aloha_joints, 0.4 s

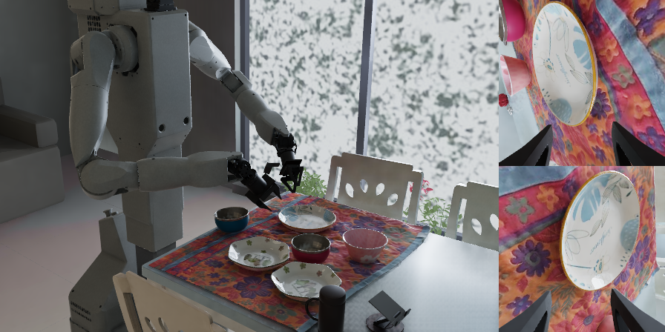R joints -26 -27 55 97 51 13 51, 509 94 111, 23 61 -76, 35 68 65, 49. L joints -24 56 -10 -107 -46 -15 17, 446 314 85, 61 -49 -62, -53 33 -78, 48. Torso joints -215. Base. Head 0 56. Camera 1580 -1377 908, -59 73 -34, 78 63 0
[-0.418, 0.977, -0.170, -1.872, -0.806, -0.261, 0.304, 0.54, -0.449, -0.470, 0.967, 1.702, 0.890, 0.234, 0.885, 0.54, -0.215, 0.000, 0.000, 0.000, 0.000, 0.985]

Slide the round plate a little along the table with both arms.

[-0.396, 1.000, -0.192, -1.863, -0.854, -0.285, 0.309, 0.51, -0.485, -0.463, 1.009, 1.657, 0.930, 0.307, 0.894, 0.51, -0.215, 0.000, 0.000, 0.001, 0.000, 0.987]
